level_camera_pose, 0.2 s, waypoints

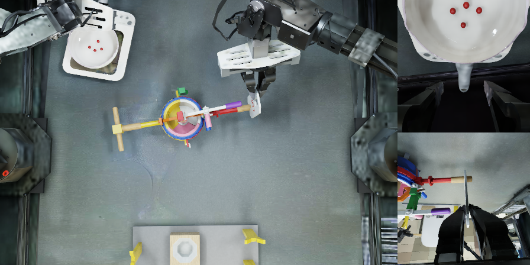R 122 705 127, 8 86 -50, 99 1 17, 4. L -235 742 320, 9 87 49, -98 0 18, 51. Camera 849, 0 100 7, 100 0 0
R530676282508586450599501517004 L441686330509587549402500518051

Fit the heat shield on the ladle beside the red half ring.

R528676281508586450599500517000 L441686330509587549402500518050
